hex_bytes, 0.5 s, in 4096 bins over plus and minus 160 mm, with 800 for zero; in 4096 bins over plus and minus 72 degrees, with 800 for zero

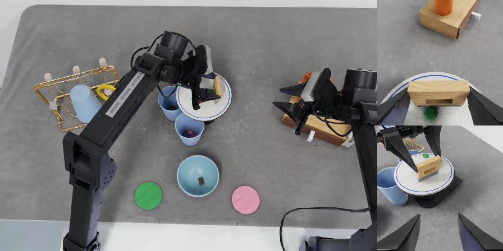R 214 747 372, -75 50 44, 51 1 86, 39. L 53 802 433, 76 64 5, 8 -1 -100, 58. Camera 976, -2 93 37, 100 2 0

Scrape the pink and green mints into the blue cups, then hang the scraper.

8008008008008008008F76238045C2800800800D24
